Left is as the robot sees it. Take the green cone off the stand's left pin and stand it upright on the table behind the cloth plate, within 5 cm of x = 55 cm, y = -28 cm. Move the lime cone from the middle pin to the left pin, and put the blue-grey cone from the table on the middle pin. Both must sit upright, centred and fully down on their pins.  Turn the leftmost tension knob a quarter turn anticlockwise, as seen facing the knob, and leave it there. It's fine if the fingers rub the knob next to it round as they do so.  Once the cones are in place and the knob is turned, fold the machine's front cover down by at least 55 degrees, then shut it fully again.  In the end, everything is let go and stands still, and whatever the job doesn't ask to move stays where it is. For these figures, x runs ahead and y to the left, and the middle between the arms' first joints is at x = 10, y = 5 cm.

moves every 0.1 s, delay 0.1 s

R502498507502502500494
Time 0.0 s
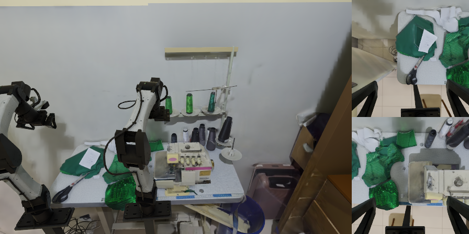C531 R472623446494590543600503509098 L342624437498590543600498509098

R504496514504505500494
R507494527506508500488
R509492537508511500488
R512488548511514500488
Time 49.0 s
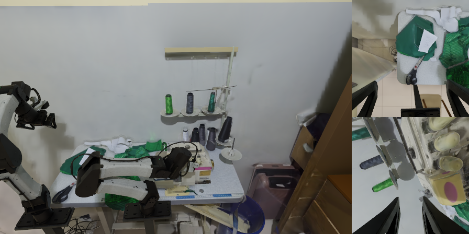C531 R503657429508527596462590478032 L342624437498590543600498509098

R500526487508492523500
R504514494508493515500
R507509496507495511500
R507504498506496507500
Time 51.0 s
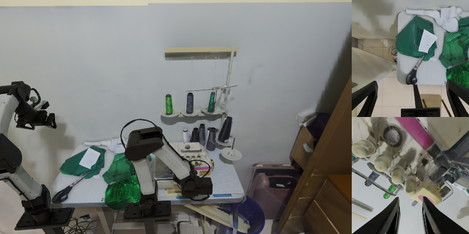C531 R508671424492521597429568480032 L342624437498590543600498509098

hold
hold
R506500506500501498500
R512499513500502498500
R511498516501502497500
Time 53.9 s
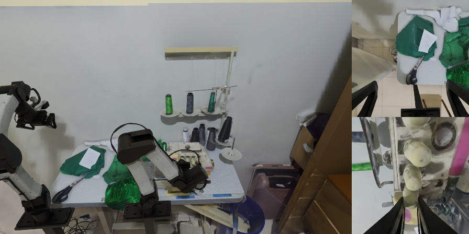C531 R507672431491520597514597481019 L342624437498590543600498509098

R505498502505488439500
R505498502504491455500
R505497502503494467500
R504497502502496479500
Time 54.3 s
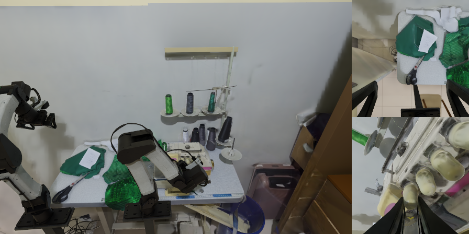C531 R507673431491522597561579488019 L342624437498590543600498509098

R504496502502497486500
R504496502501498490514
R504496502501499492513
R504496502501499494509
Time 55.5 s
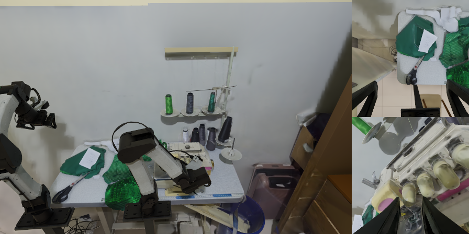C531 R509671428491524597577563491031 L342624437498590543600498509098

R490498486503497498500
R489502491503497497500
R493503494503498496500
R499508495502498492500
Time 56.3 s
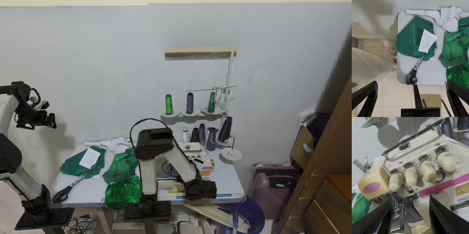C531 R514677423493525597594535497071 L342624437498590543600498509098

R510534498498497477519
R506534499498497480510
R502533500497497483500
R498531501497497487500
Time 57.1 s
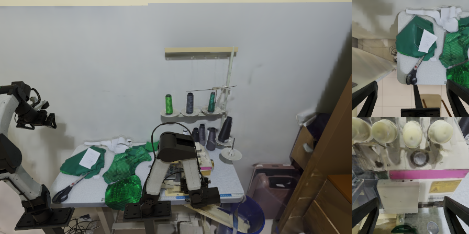C531 R521692423498529596600496503089 L342624437498590543600498509098

R482517508498499508500
R482513505499500511500
R485509502499501511500
R487507499499502511500
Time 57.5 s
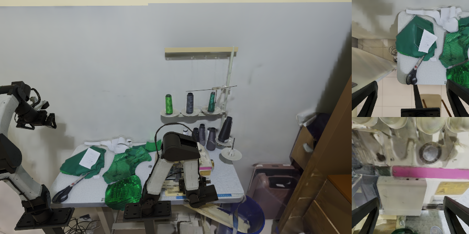C531 R519695426497530595600493505089 L342624437498590543600498509098

R486507498498502511500
R485507498498501512500
R485507498498501512500
R487506499499501510500
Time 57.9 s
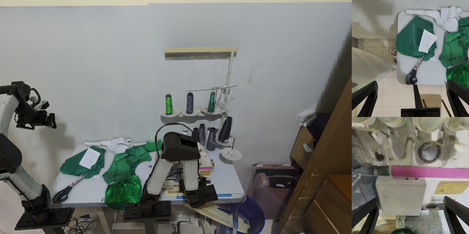C531 R519695426497530595600494505089 L342624437498590543600498509098

R489505499499501508500
R494503500499500505500
hold
hold
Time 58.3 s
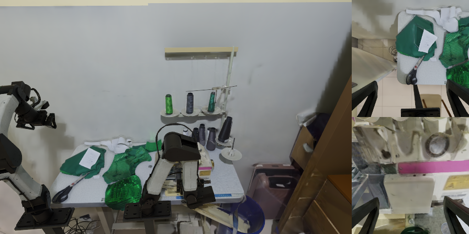C531 R516697425496531595600502504089 L342624437498590543600498509098

hold
R502499500
R502499500
hold
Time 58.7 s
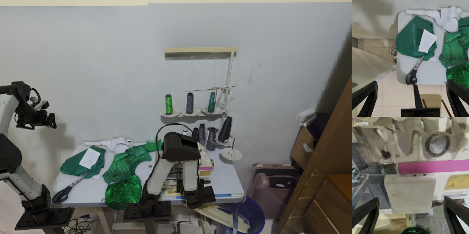C531 R516697426495531595600503504089 L342624437498590543600498509098

hold
hold
hold
R504498505501501499500
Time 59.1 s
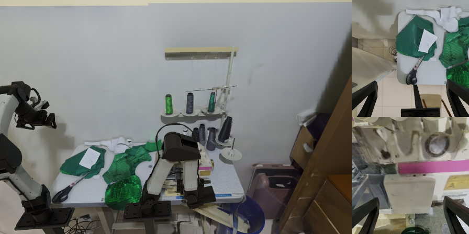C531 R516697426495531595600502504089 L342624437498590543600498509098

R507497510501501498500
R506497513
R504498513
R502500511
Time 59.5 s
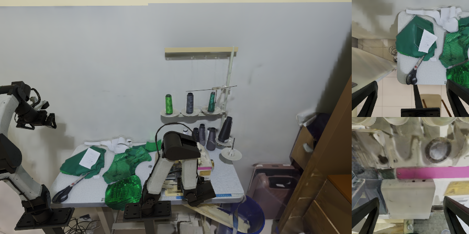C531 R517696428495531595600501505089 L342624437498590543600498509098

R501501510
R501501507500502501500
R501500506
R501499503
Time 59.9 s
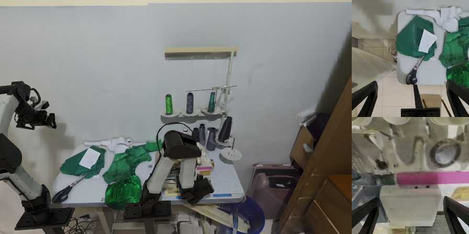C531 R516697432495531595600502505089 L342624437498590543600498509098

R499500502500501501500
R499501501500500501495
R500501501500500500495
R500501501500500500493
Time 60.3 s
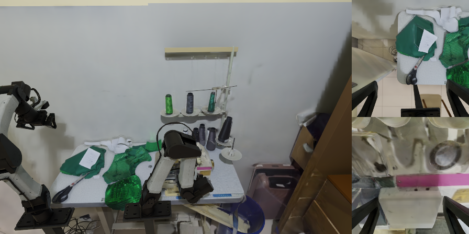C531 R516697432495531595600502505086 L342624437498590543600498509098

R500500500500500500493
R501500500500501500493
R501500500500501500493
R501500500500501500493
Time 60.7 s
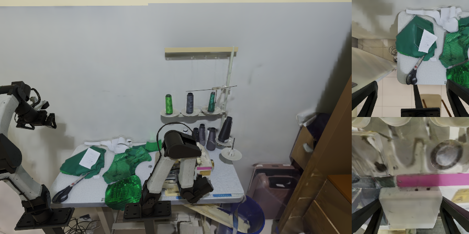C531 R516697432495531595600502505078 L342624437498590543600498509098

R501500500500501500495
R501500500500501500495
R498501498500500501506
R495501495499499501500
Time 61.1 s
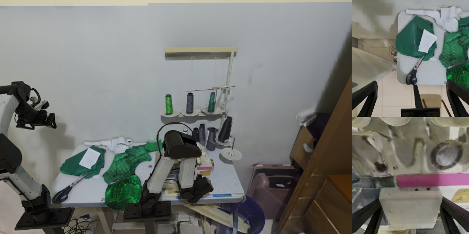C531 R516697432495531595600502505078 L342624437498590543600498509098

R493502490
R491502486499498502500
R488502482499498502500
R486503479498498502500
R486505476496499502500
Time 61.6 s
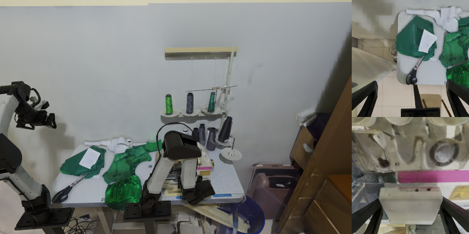C531 R516697429493530595600501507078 L342624437498590543600498509098

R485506474494499502500
R487508474493499502500
R488510475492499501500
R489513476492498502500
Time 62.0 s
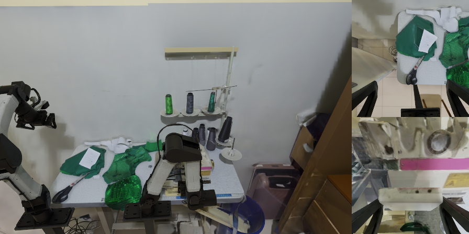C531 R516698423494532594600500506078 L342624437498590543600498509098

R491515477493499502500
R493517478492499502500
R494519479491499502500
R495520481491499502500
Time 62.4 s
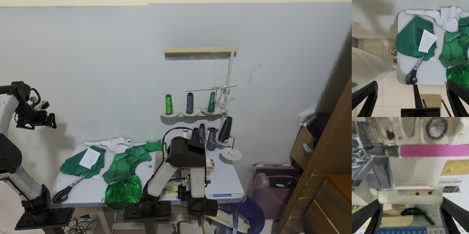C531 R516700417495535594600499505078 L342624437498590543600498509098

R495521483491499502500
R496520485491499502500
R496519486491499502500
R496517489492499502500
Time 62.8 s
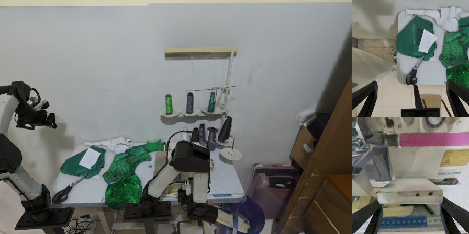C531 R516703414496536593600499504078 L342624437498590543600498509098

R496516490492499502500
R496514492493498502500
R496513493493498502500
R496512494493498502500
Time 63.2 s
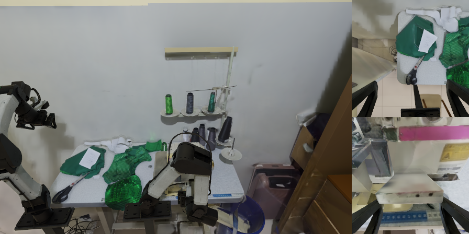C531 R516704413497537593600500503078 L342624437498590543600498509098

R497511495493498502500
R497510495494498501500
R497510495494498501500
R497509495494498501500
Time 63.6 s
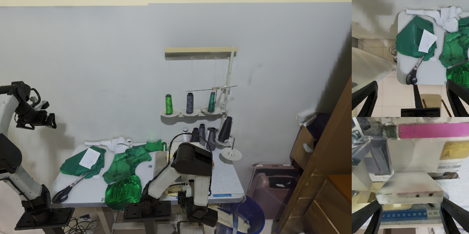C531 R516705412497538592600500503078 L342624437498590543600498509098

R497508496495498501500
R497508496495498501500
R497507497496498501500
R497506498496499501500
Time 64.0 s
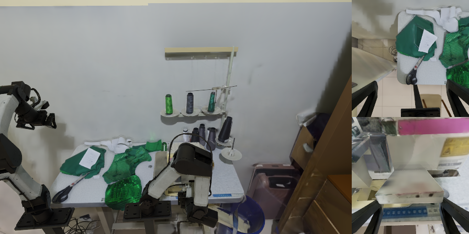C531 R516706412497540592600501504078 L342624437498590543600498509098

R497505498497499501500
R497504499497499501500
R497504499
R497503499
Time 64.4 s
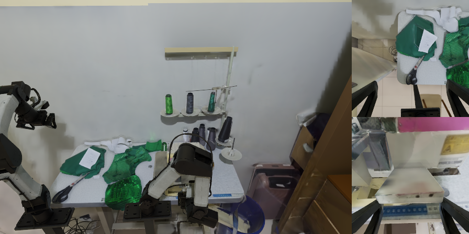C531 R516706411496541591600501504078 L342624437498590543600498509098

R497503500
R497502500
R497502500
R497502501
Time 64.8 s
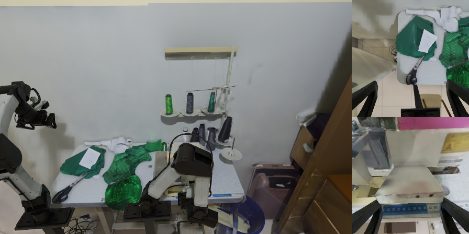C531 R516707411496542591600501504078 L342624437498590543600498509098

R497501501
R497501501
R497501501
R497501501
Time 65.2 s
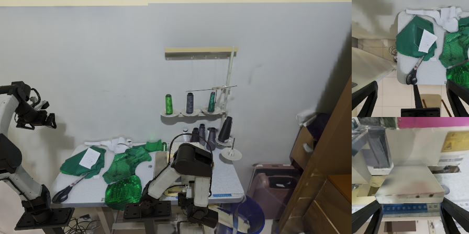C531 R516707411496543590600501504078 L342624437498590543600498509098

R497500501
R498506500498499501514
R500512498496499500512
R500514497496499500508
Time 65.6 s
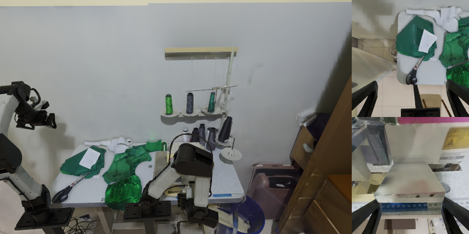C531 R516709410496546589600500505086 L342624437498590543600498509098

R501511498497500501500
R501507499
R500505500500502502500
R499501501501502502500
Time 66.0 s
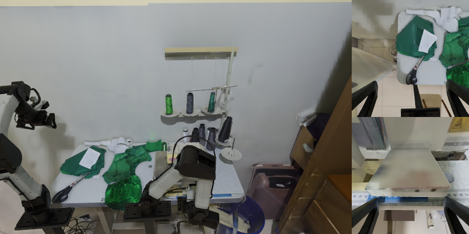C531 R517715408495552585600499507090 L342624437498590543600498509098

R498499502502502503500
R496496503503502503495
R495495504504502504495
R495494504505502503492
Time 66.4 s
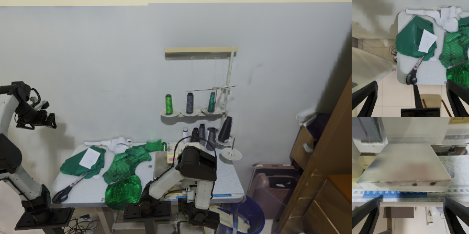C531 R518716408495554584600499506087 L342624437498590543600498509098

R495493505505502503492
R495493505505501503492
R495492504505501503492
R496492504505501503492
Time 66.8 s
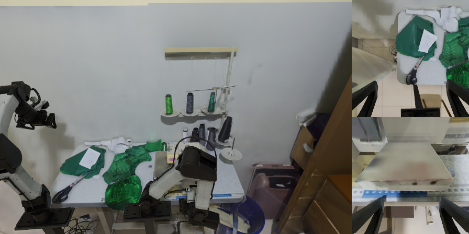C531 R518717408495554584600499506076 L342624437498590543600498509098

R496492504505501503492
R497493504504501502492
R498495503503501502492
R499497501502501501492
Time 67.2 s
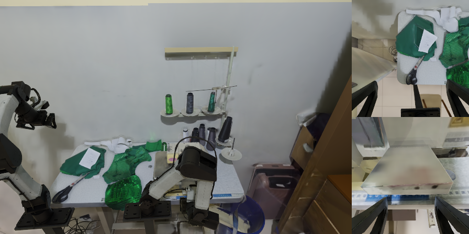C531 R517715409495551586600501505064 L342624437498590543600498509098

R500498500501500500494
hold
hold
hold
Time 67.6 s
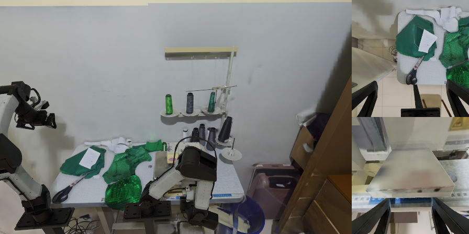C531 R516715409494550587600503505057 L342624437498590543600498509098

R502501499
R501496501501500500500
R500490503503500501500
R500483505505501501500
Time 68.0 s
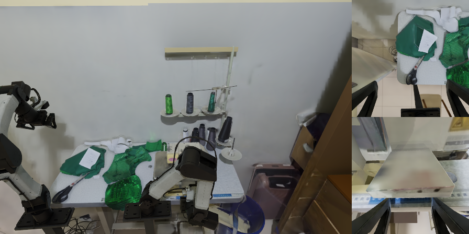C531 R516714409494549587600503505057 L342624437498590543600498509098

R502477507506501500500
R505472510507502499500
R505469515509502499500
R505468521511502500500
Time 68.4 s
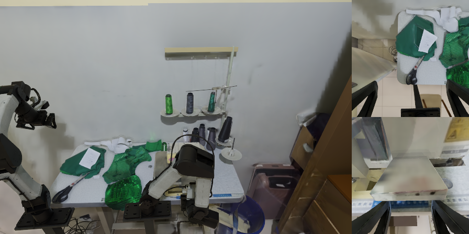C531 R517710410495546588600502505057 L342624437498590543600498509098

R506468524512503500500
R509471526512503499500
R512473528512503498500
R512476529511503498500
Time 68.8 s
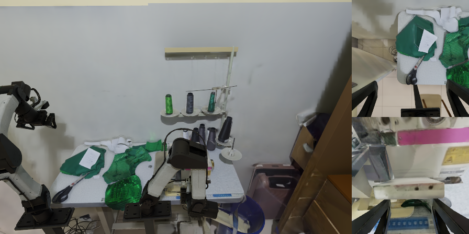C531 R516703417495539592600503504057 L342624437498590543600498509098

R513478530510503497500
R511482528507502496500
R511484526505502495500
R511488521504502495500
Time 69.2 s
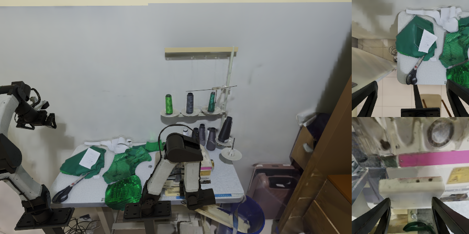C531 R515699425494533594600505504057 L342624437498590543600498509098

R510491518503501494500
R508494514502501495500
R505498511501500496500
R504500507500500496500
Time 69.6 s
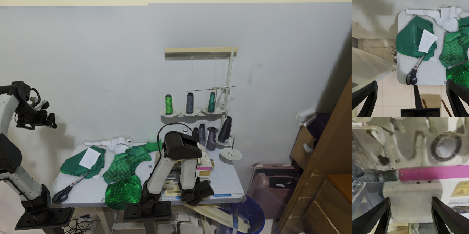C531 R515698430494531595600506504057 L342624437498590543600498509098

R504500506500500496500
R499501500499498497500
R494502494499497498500
R494500489499497498500
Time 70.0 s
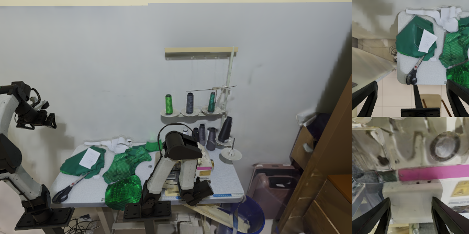C531 R515698430494530595600506504057 L342624437498590543600498509098

R495496485
R499490485501499497500
R502485487501499496500
R498482490501499497500
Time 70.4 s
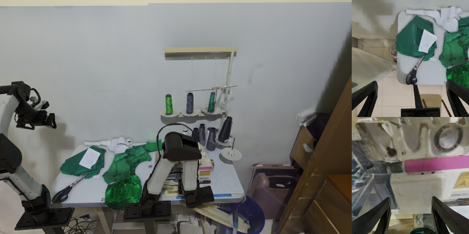C531 R513698426492532595600508506057 L342624437498590543600498509098

R496480491
R494474491501499499540
R494470491501500499540
R496468493501500498522
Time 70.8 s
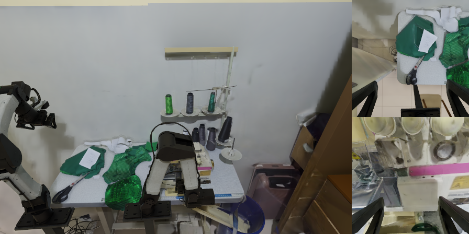C531 R512692423492532595600507506086 L342624437498590543600498509098

R496470494501500497500
R500477496501500497500
R504482496501501496500
R504488498501500496500
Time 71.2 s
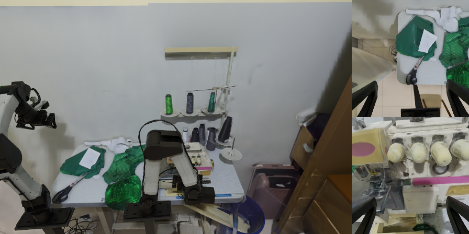C531 R511684421493531595600505506097 L342624437498590543600498509098

R504492498501500496500
R504494499500500496500
R505495499500501496500
R505496499500501496500
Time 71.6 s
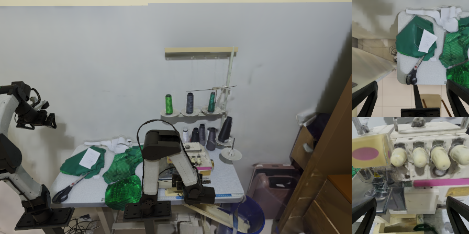C531 R511683421492531595600505506097 L342624437498590543600498509098

R505496499500501497500
R505497499
R504498500
R503499500
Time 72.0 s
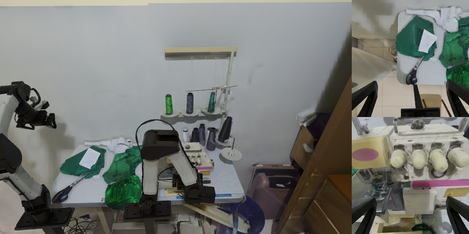C531 R512682421493531595600503506097 L342624437498590543600498509098

R503499500
R502500500
R502500500
hold
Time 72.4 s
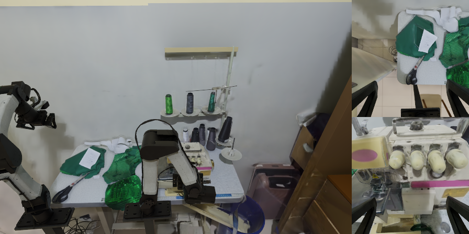C531 R512682421494531595600502506097 L342624437498590543600498509098

hold
hold
hold
hold
